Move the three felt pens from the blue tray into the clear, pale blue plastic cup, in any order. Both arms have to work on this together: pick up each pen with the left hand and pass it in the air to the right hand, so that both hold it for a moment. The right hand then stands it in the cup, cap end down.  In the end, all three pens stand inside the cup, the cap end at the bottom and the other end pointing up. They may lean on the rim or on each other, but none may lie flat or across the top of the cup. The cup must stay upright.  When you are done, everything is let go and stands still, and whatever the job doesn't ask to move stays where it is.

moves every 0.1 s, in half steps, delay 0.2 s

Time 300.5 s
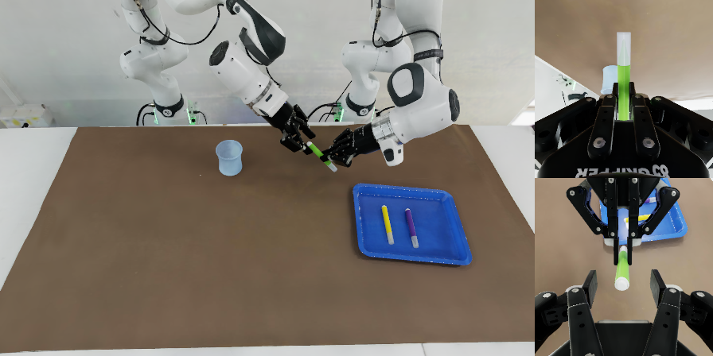C553 R535660398569571484477500403060e418584494 L543670397431570517475499403015e603583498

R500498504
R498498504
hold
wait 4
R498498504500500500460
R500498506500500500460
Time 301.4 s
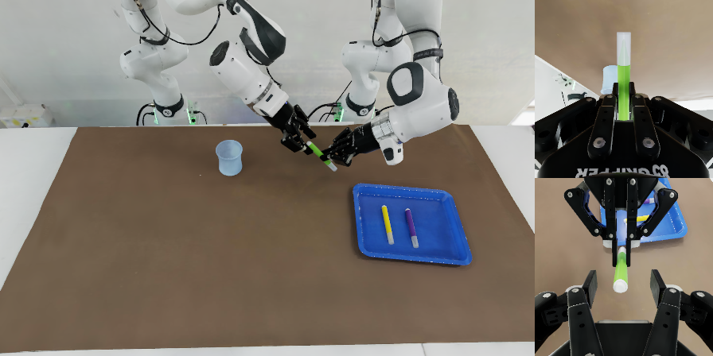C553 R536660398569571484477500403060e418584494 L543670397431570517476500403015e603583498

R500498506500500500460
R498498506500500500460
R498498504500500500471
R496498504500502500480
R496498502500502500485
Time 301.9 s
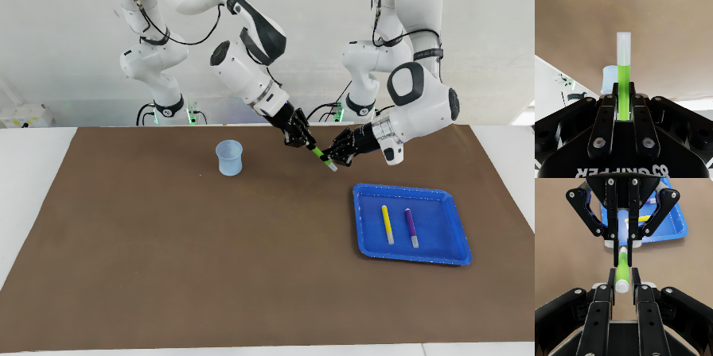C553 R536660399569571484477500403018e418584494 L543670397431570517476499403015e603583498

R496498502500502500485
R496498502500502500485
R496498502
R496498502
R496498502
R496498502
R496498502
R496498502 L500500500502500500538
R496498502 L500500500502500500538
R482496506 L518492496502500500538
R468494511 L536486491502500500528
